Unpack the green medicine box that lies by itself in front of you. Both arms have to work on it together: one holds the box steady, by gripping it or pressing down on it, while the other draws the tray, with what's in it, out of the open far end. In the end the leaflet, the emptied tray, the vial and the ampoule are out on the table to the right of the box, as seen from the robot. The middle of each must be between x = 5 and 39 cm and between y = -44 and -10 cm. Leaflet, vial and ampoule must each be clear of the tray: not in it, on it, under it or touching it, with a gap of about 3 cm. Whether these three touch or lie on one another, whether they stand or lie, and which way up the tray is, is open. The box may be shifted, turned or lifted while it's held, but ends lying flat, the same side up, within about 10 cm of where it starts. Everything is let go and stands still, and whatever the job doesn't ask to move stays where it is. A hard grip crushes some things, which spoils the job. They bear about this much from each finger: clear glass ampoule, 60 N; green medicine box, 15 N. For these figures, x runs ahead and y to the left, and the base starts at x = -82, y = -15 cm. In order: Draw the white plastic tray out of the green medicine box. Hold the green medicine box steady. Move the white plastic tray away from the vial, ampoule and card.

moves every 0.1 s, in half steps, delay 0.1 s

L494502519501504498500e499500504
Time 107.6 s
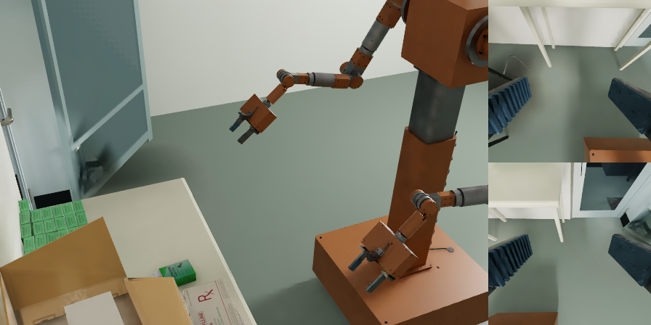C535 R488801729430566472464501593088e610766782 L581819552435570472462502593088e704768599 E500541

R499502508 L485510569501512496500e496502516
R499502508 L473516638502522494500e493504534
R499502504 L465514697505530493500e488506547
R499502504 L466502738507536494500e483504558
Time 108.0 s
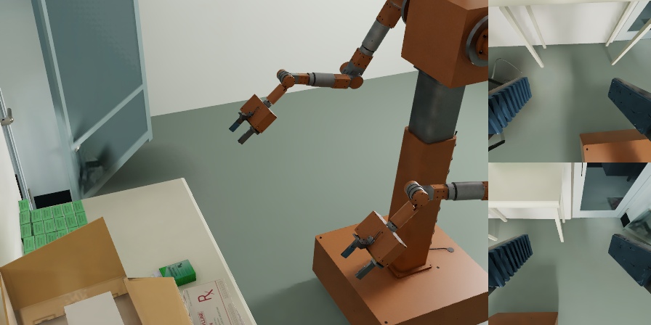C535 R488801728430566472464501593088e610766782 L576820573434572480474502596088e702769604 E500541

R499502504 L470482759503540497500e482502566
R499502504 L479462765503542499500e481500570
L489444754503540503500e482498568
L498430727503534508500e483494564
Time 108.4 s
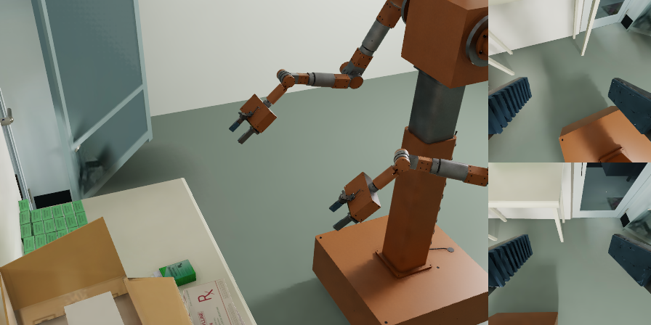C535 R488801729430566472464501593088e610766782 L571815627433574502503501600088e698769617 E500541

L505430689502528507500e486494557
L507438640502522507500e487494542
L504462581502512505500e492496525
L503488529e498498510
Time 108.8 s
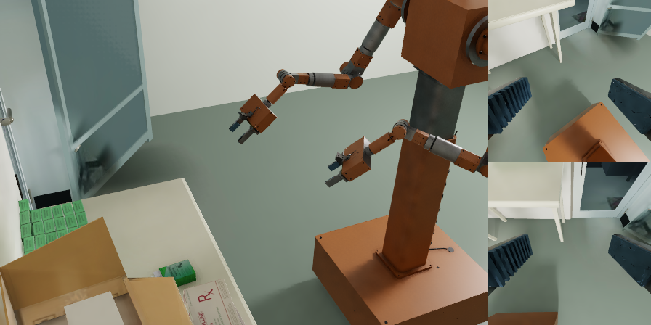C535 R488801729430566473464501593088e610766782 L571801663430570516522500598088e696768628 E500541

L502500505
hold
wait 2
R506506490500502496500e499500491
R523522459497504486500e495500464
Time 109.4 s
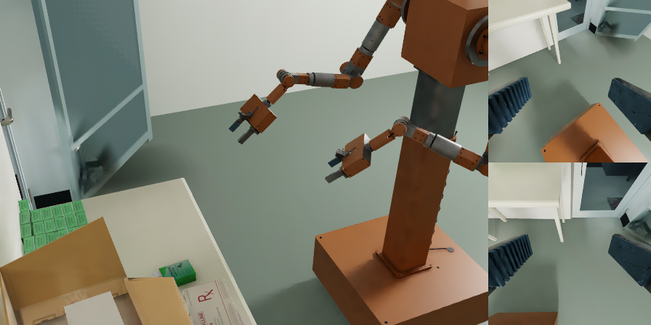C535 R488802729430566473464501593088e610766780 L571800665430570516523500597088e696768629 E500541

R541538417496508473500e490496427
R564544381496510462500e486490395
R584534357497514458500e485482374
R601518348502516456500e490470361
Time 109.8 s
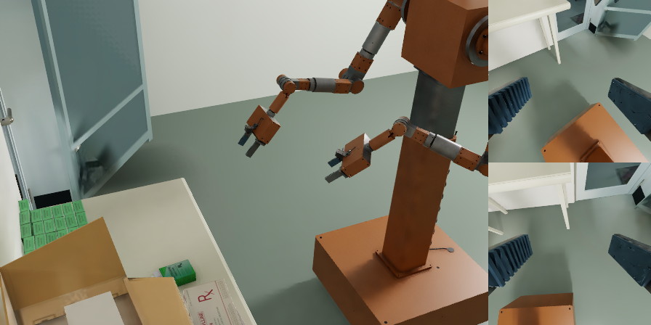C535 R499810712445580477473509596088e608764765 L571800665430570517523500597088e695768629 E500541

R611494348506518457500e492458357
R614470362510520463500e498450364
R610454384514518471500e505446379
R597448407513516477500e507448400
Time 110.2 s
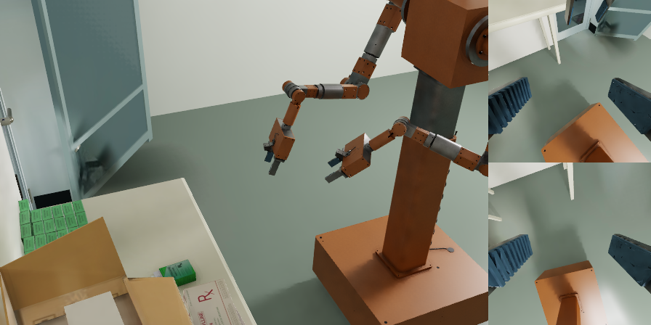C535 R523809685470595490491508599088e607756738 L571800665430570517523500597088e695768629 E500541

R573452434512512485500e508456426
R543466461507506492500e505472455
R517486485e502488484
R503496497
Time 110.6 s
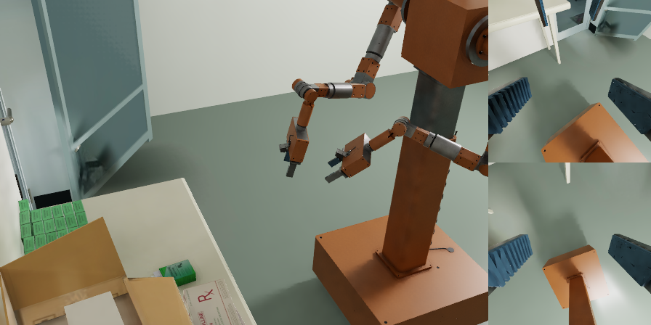C535 R536801673479598499499501600088e608748724 L571800665430570517523500597088e695768629 E500541

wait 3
B505499503
B510499505
B514498506
B518498506
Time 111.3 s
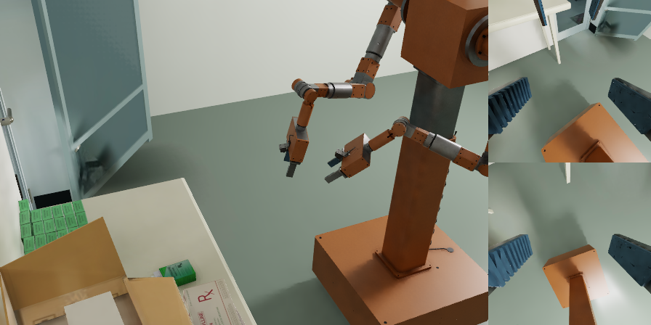C535 R535801672479598499499501600088e607748723 L571800664430570517523500597088e695768628 E500541

B518497507
B519497507
B519497508
B519497508
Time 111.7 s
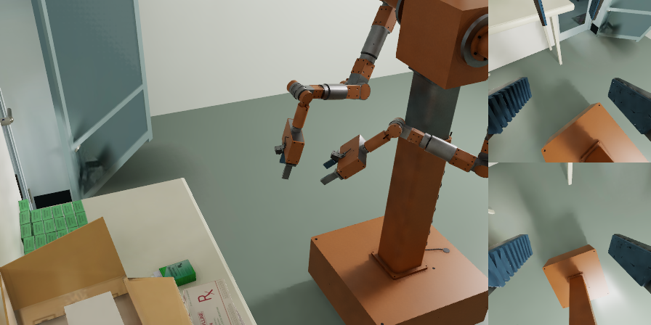C535 R531801669479598499497501600088e603748721 L566800662430570516521500598088e691768627 E500541

B519497508
B518497508
B518497507
B518497507
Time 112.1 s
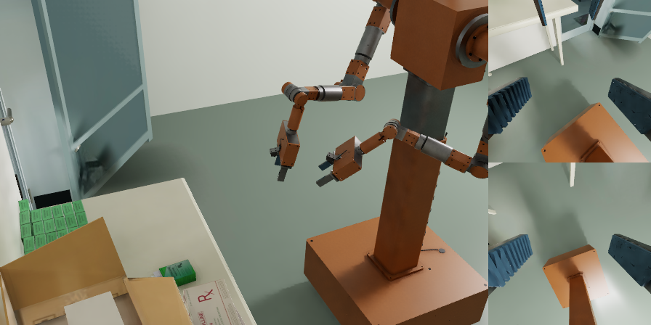C535 R527801666479598498496501600088e597748719 L562800659430570515520500598088e687768626 E500541

B518497507
B519497507
B519497508
B519497508
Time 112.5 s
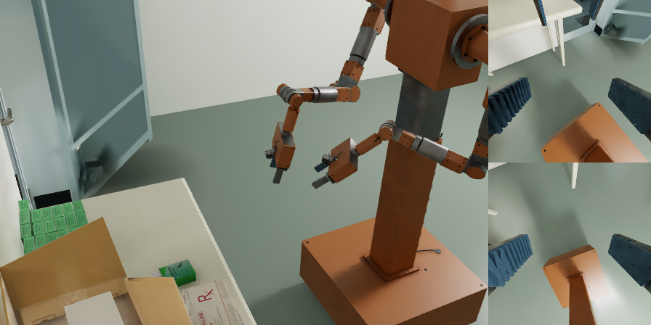C535 R522801662479598498494501600088e592748716 L558800656430570514519500598088e683768625 E500541

B519497508
B518497508
B518497507
B518497507
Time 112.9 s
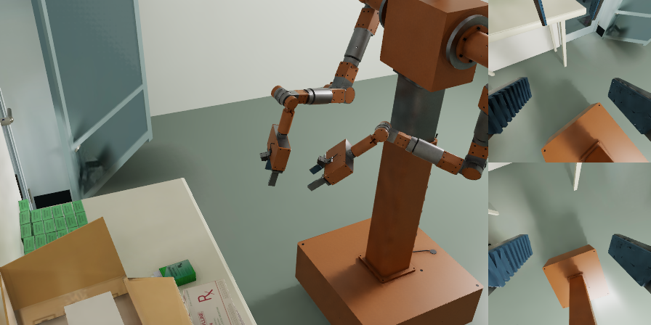C535 R518801659479598498493501600088e587748714 L554800653429570512517500599088e680768624 E500541

B519497508
B519497508
B519497508
B519497508
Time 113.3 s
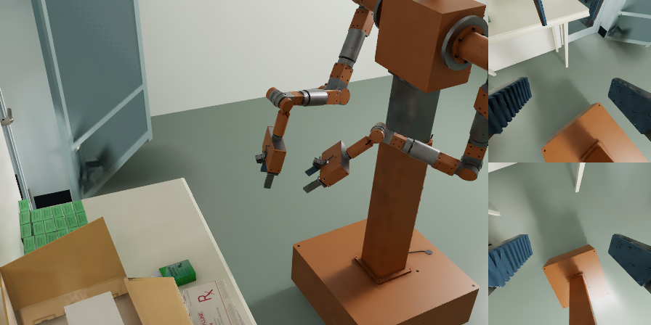C535 R514801655479598498491501600088e582748711 L550800650429570511516500599088e676768623 E500541

B518497507
B518497507
B518497507
B518497507
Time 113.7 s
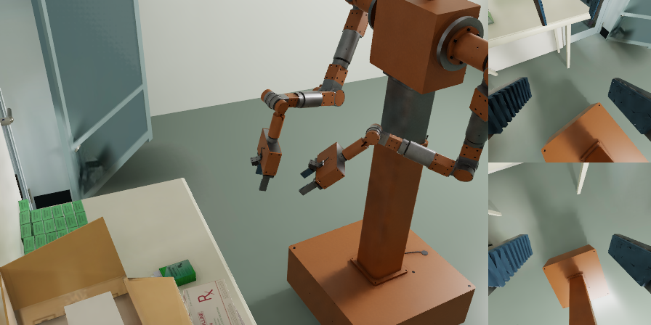C535 R510801652479598497490501599088e577748709 L545800647429570510514500599088e672768622 E500541

B519497508
B519497508
B519497508
B519497507
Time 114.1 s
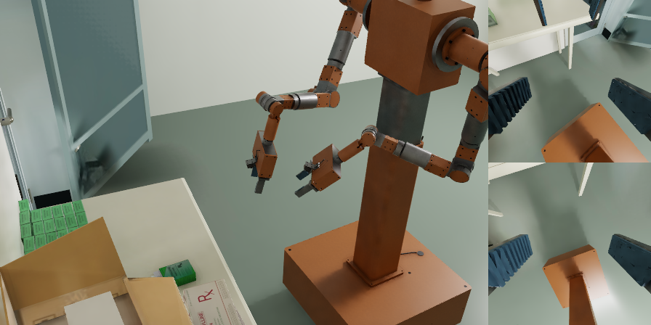C535 R506801648479598497488501599088e572748706 L541800644429570509513500599088e669768621 E500541

B518496507
B518496508
B518497508
B518497508
